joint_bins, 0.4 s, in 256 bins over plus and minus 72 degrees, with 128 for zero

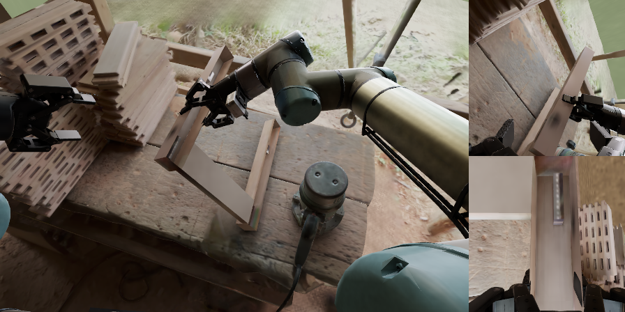R joints 100 -77 95 -112 -36 16, 506 142 306, -12 81 -58, 12 59 80, 51. L joints 88 -127 124 -131 -118 131, 373 301 431, 60 -48 -64, 33 -58 75, 88. Camera 75 -2 761, 57 4 -82, 7 -100 0

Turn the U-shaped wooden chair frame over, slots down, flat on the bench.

145 149 105 129 103 149 32 143 130 121 142 122 145 255
